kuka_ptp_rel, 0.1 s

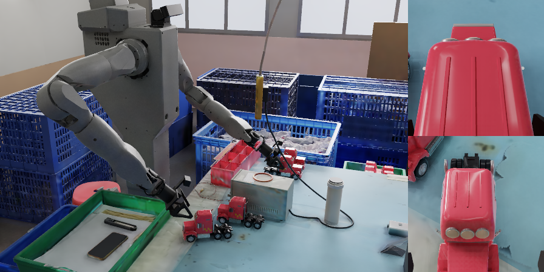R joints -20 -88 77 114 -64 8 -9, 369 -378 130, 65 35 -68, 48 -88 0, 89. L joints 6 44 -35 -87 56 12 -22, 612 336 63, 82 1 -58, 1 -100 0, 83. Camera 923 -1714 962, -32 88 -34, 94 34 0

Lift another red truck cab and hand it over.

R: PTP_REL {A1 -0.34, A2 2.46, A3 -0.29, A4 -1.83, A5 -0.16, A6 -0.96, A7 -0.59}
R: GRIP(90.0)
L: PTP_REL {A1 -0.19, A2 0.12, A3 0.05, A4 -0.18, A5 0.00, A6 -0.12, A7 -0.05}
L: GRIP(90.0)
